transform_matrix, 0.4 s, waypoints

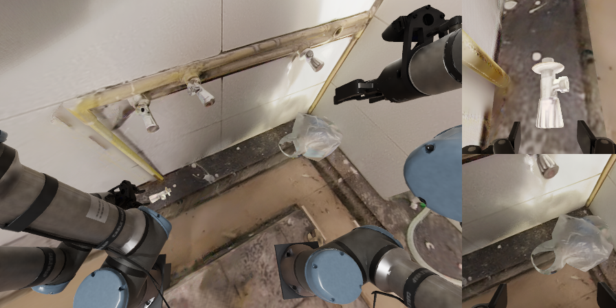R 377 -337 580, 48 0 -88, 0 -100 0, 88. L 308 326 74, 29 -42 -86, -91 -41 -11, 59. Camera 73 -1 912, 46 -7 -89, -8 -100 4
right matrix: 0.880 -0.003 0.475 0.377 -0.001 -1.000 -0.004 -0.337 0.475 0.003 -0.880 0.580; gripper: 0.088
left matrix: 0.311 -0.905 0.290 0.308 -0.810 -0.412 -0.417 0.326 0.497 -0.106 -0.861 0.074; gripper: 0.059

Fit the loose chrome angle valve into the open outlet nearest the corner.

left matrix: 0.306 -0.907 0.288 0.323 -0.812 -0.407 -0.418 0.300 0.497 -0.106 -0.862 0.026
